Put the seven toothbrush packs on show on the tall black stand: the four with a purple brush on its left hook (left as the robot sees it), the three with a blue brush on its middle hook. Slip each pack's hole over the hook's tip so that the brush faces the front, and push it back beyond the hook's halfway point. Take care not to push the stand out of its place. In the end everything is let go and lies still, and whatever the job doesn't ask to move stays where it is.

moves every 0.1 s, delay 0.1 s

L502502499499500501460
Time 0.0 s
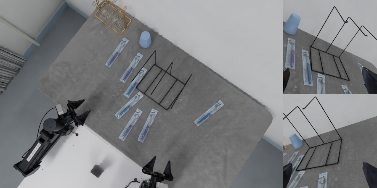C584 R528749192534514593583541463088 L430746261581508557552444435088

L504503498499501502460
L509509497497500505463
L515513494495500508482
L522519491493499513493
L527522489492498517500
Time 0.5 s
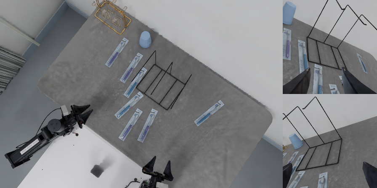C584 R528749192534514593583541463088 L437751256583521551553445435037

L533526485492497520500
L537528482493495521500
L538529480494494522500
L539528479495494521500
L540530477496495523500
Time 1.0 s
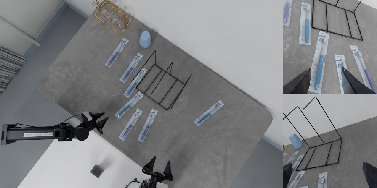C584 R528749192534514593583541463088 L455764246570553548571460441037

L540532476496496524500
L540533475497496525500
L538533475497497525500
L530529479498499522500
L523525483498500519500
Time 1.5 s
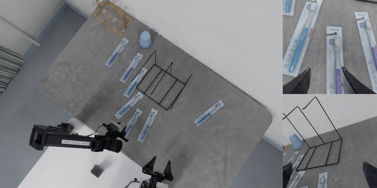C584 R528749192534514593583541463088 L478780231540580545583490445037

L513517489499500514500
L506513494499500510500
L500507498500500506500
L498505500501499503500
L498503502
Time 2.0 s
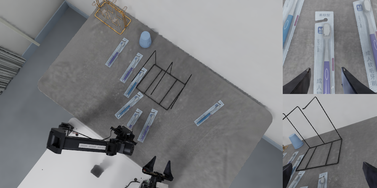C584 R528749192534514593583541463088 L482785228530585543583499445037

L498503502
L498502502
L498502503
L499502503
L500501502
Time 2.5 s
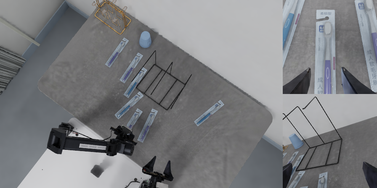C584 R528749192534514593583541463088 L482785228529585544584500445037

hold
hold
hold
hold
L502506503
L504512506
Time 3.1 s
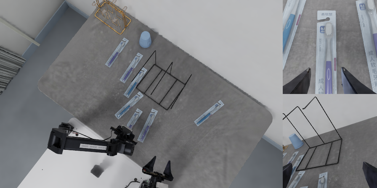C584 R528749192534514593583541463088 L482786228528585544584500446037

L507520508
L508525508
L508528507
L507528505
L505523501
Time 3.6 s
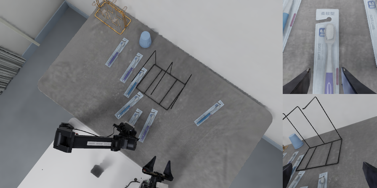C584 R528749192534514593583541463088 L485798233527585546585501447037

L504519499
L503513498
L501509498
L501504498
L501503498
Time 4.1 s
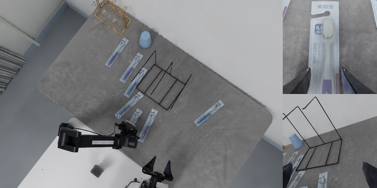C584 R528749192534514593583541463088 L486803233528584546584501446037

L500502498
L500502497
L500502497
L500502497
L500502498
L500502498
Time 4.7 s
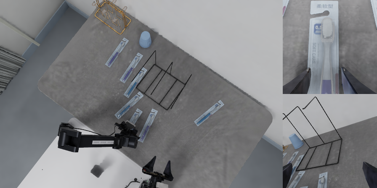C584 R528749192534514593583541463088 L486803233528584545584501446037

L500501498
L500501498
hold
L500501499499500500464
L500501499499500500464
L499501500500500501479
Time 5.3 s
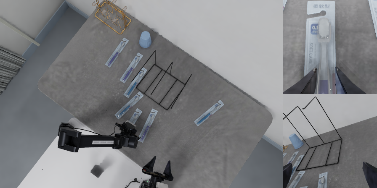C584 R528749192534514593583541463088 L486803233529585545584500446015

L498501500500500501491
L498501500500500501492
L499501500500500501492
hold
hold
hold
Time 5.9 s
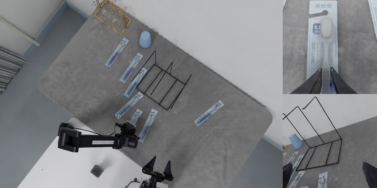C584 R528749192534514593583541463088 L486803233529585545584500446009

hold
L499493500
L499486500501500499492
L497470509507501494492
L498455519514501488492
L499447533523502481492
L498447541528503477492
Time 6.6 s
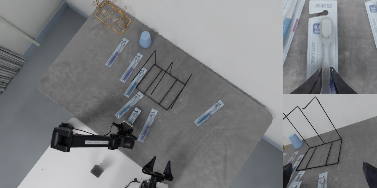C584 R528749192534514593583541463088 L483792237538576553582499443009

L498450543528503477492
L500450540526502478492
L500454535524501481492
L500457532522499482492
L499460530521498484492
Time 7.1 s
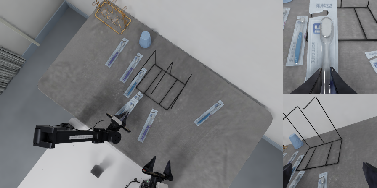C584 R528749192534514593583541463088 L480776254558539571578498437009

L497461528520498484492
L495462527519497485492
L495464526518497485492
L496465525518498485492
L496466525518499485492
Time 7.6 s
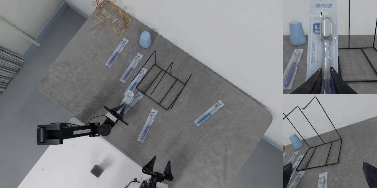C584 R528749192534514593583541463088 L479766266561510579579500439009

L496469522516500487492
L496472519514500489492
L499479514510500492492
L502484512507500493492
L503488509504500495492
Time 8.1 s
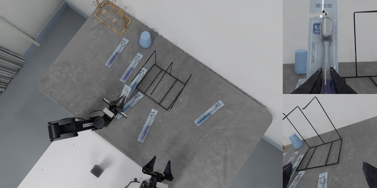C584 R528749192534514593583541463088 L479758275561486578579501439009

L503490508502499497492
L502491507501499497492
L502493506
L500494504
L499494502
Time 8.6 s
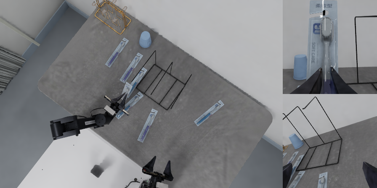C584 R528749192534514593583541463088 L481757278561483578579501439009

L498494501
L499494501
L499494501
L498495501
L498496501
L498497501
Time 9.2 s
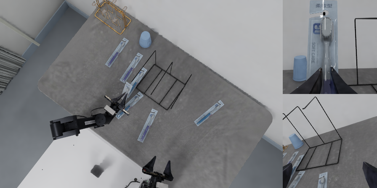C584 R528749192534514593583541463088 L481756278561482578579501438009

L499499500
hold
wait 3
L501501501501501500492
L503502503501502499492
L504501506
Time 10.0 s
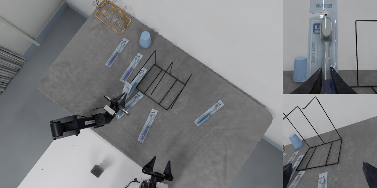C584 R528749192534514593583541463088 L480756279560481578579500439009

L506499506
L506497507
L507497507
L507499506
L506501505
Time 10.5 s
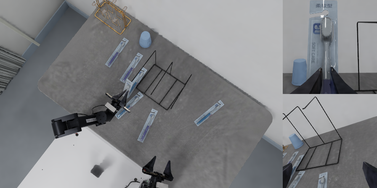C584 R528749192534514593583541463088 L483754283560480577579499438009

L505504504
L504504504
L504504504
L504503504
L503501502
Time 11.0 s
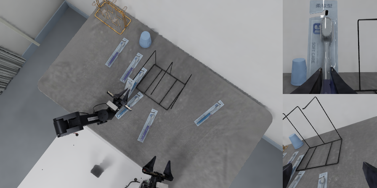C584 R528749192534514593583541463088 L484756284560481577579499438009

L502500500
hold
hold
hold
hold
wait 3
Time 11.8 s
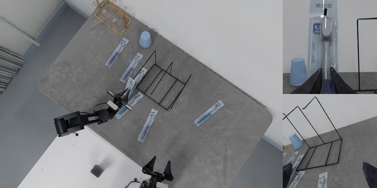C584 R528749192534514593583541463088 L485756285561481577578500438009

hold
L501502502500498501492
L503504504501495502492
L504505506501496502492
L504506507500498502492
L507504512502499500492
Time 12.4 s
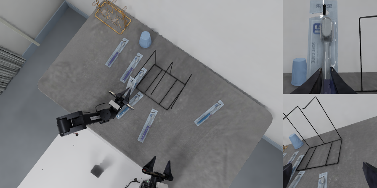C584 R528749192534514593583541463088 L486757286559481579580500440009

L511503515504499498492
L512502517504500499492
L513501517
L514501519502500500492
L516502520503500499492
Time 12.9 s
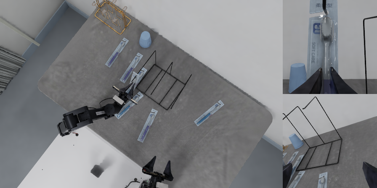C584 R528749192534514593583541463088 L493757295557475578581500441009

L516503520504500499492
L515501520505500498492
L515501520505500498492
L515501520504500499492
L516501520504500499492
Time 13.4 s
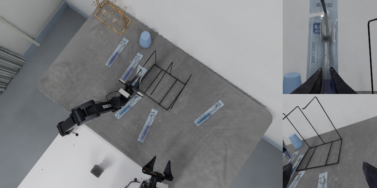C584 R528749192534514593583541463088 L500757305556466576581500441009

L517502520504500499492
L517503521505499498492
L518503522507499497492
L517503522507500497492
L516502522507500497492
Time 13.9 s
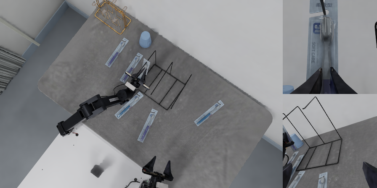C584 R528749192534514593583541463088 L508757315553457573581499441009

L515501519504500499492
L514503516
L511503512
L509505510
L505505506
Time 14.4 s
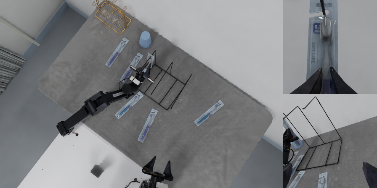C584 R528749192534514593583541463088 L514756322551451570581500441009

L503506503
L502505501
L501505501
L501505501
L501505501
L501504500
L501503500
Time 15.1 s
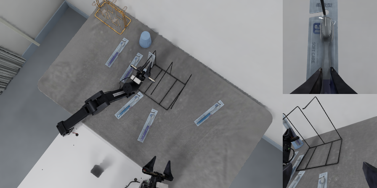C584 R528749192534514593583541463088 L515756323552452571581500441009

L501502500
L501502500
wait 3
L501501499500500500528
L501501499500500500528
L500500500500500500520
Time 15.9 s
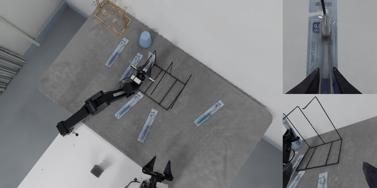C584 R528749192534514593583541463088 L515757323552453571581500441024

L499497500
L499497501
L499497501
L499498500
L495499495
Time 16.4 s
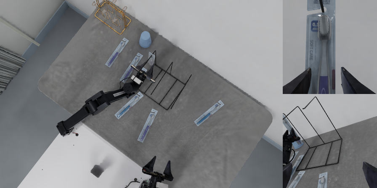C584 R528749192534514593583541463088 L515758323553453571581501441035

L492500490499500500500
L486502477496500503500
L481504466492500506500
L476509457485501512500
L473515453479501518500
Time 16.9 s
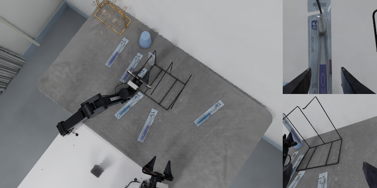C584 R528749192534514593583541463088 L508761310559467574579504439035

L474520454476502521500
L476526456475502523500
L477528461475502522500
L478528463476502521500
L479527465477502520500
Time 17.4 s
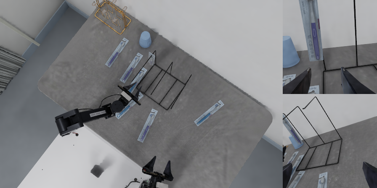C584 R528749192534514593583541463088 L497768291565513574574507433035

L479526465478502520500
L478526464477501519500
L478524463477501519500
L478522461476501519500
L477522461475501519500
